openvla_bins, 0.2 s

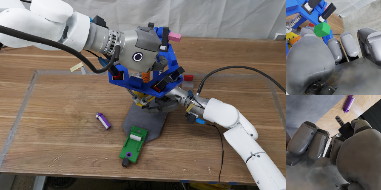R 4 40 912, -84 50 21, 27 73 -63, 18, tips -27 -154 232, -28 -187 237, -7 -141 131, 15 -145 126, 32 -144 124. L 17 -112 693, 28 -37 89, 95 26 -19, 54, tips -54 129 239, -52 192 240, -18 134 146, 1 139 144, 16 150 121. Camera 853, 1 -61 -79

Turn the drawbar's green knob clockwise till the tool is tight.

128 129 130 126 130 127 152 121 141 132 125 118 130 128 128 128 128 128 128 128 128 128 128 128 128 128 128 128 152 128 128 128 128 128 128 128 128 128 128 128 128 128 128 128
